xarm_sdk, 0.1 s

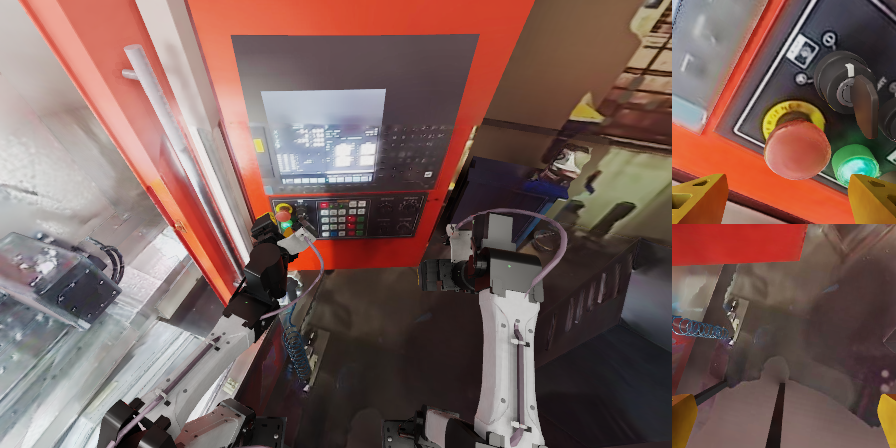R 276 -261 1363, 48 3 -88, 4 -100 -1, 94. L 395 138 1403, 100 8 -2, 2 -54 -84, 61. Camera -69 -20 1936, 66 2 -75, 2 -100 -1
right.set_servo_cartesian([276.3, -261.5, 1363.0, -179.4, -28.9, 1.8])
right.set_gripper_position(850)
left.set_servo_cartesian([395.1, 137.7, 1402.5, -91.5, -32.7, -84.8])
left.set_gripper_position(548)

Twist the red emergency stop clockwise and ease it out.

right.set_servo_cartesian([276.3, -261.5, 1363.1, -179.4, -28.9, 1.8])
left.set_servo_cartesian([406.0, 135.1, 1400.5, -91.7, -28.7, -85.7])
left.set_gripper_position(545)
